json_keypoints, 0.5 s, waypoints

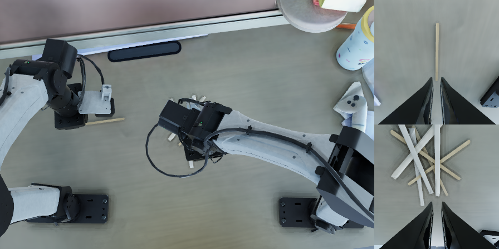R 148 -27 48, 2 1 -100, 20 -98 0, 19. L 223 282 58, -3 -2 -100, -99 -16 3, 16. Camera 1 -1 856, 25 2 -97, 2 -100 -2
{"right": {"points": [144.9, -28.3, 168.0, 143.8, -8.2, 48.1, 151.5, -46.2, 47.9]}, "left": {"points": [226.5, 284.4, 177.7, 204.8, 279.0, 58.4, 240.5, 284.9, 57.1]}}

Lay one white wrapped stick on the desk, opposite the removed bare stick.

{"right": {"points": [145.6, -28.1, 161.4, 142.9, -8.4, 41.5, 150.8, -45.6, 41.3]}, "left": {"points": [230.2, 292.8, 194.1, 213.4, 288.0, 74.1, 248.3, 293.3, 74.2]}}
